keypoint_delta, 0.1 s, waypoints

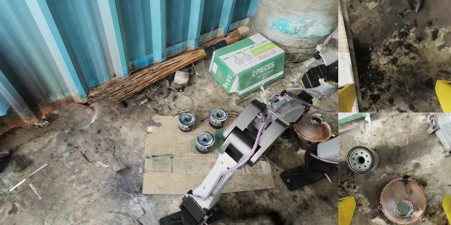R 544 639 607, -7 95 32, 97 0 24, 94. L 360 784 478, -5 96 26, 100 7 -6, 84. Camera 842, 0 81 59, 100 0 0

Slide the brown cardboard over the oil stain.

R499500500497501500506500501 L531512501523489513513504516
